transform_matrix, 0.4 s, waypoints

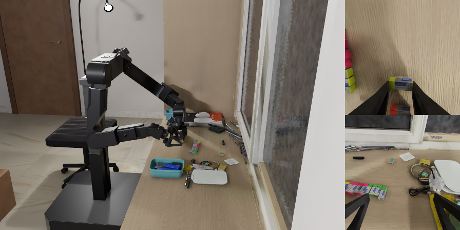R 446 -236 105, 94 -1 -34, 0 -100 3, 99. L 432 -35 23, 8 -19 -98, -99 13 -11, 33. Camera 545 -1772 813, -9 94 -34, 100 9 0
right matrix: 0.338 0.002 0.941 0.446 0.032 -0.999 -0.009 -0.236 0.940 0.033 -0.338 0.105; gripper: 0.099
left matrix: -0.146 -0.986 0.081 0.432 -0.973 0.129 -0.191 -0.035 0.178 -0.107 -0.978 0.023; gripper: 0.033

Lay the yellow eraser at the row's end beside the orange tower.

right matrix: 0.338 0.001 0.941 0.446 0.031 -0.999 -0.010 -0.238 0.941 0.033 -0.338 0.104
left matrix: -0.143 -0.986 0.079 0.433 -0.973 0.126 -0.192 -0.029 0.179 -0.105 -0.978 0.022; gripper: 0.026
